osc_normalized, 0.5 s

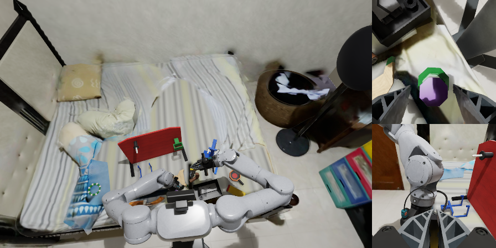R 309 -72 387, 0 93 -36, 100 0 0, 3. L 243 49 118, -14 -28 -95, -88 48 -1, 49. Camera -106 -20 1524, 55 -4 -84, -10 -99 -2

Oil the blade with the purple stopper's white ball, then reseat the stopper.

[0.000, 0.000, 0.000, 0.000, 0.000, 0.000, 1.00, -0.002, -0.012, -0.046, 0.004, -0.007, 0.004, 1.00]
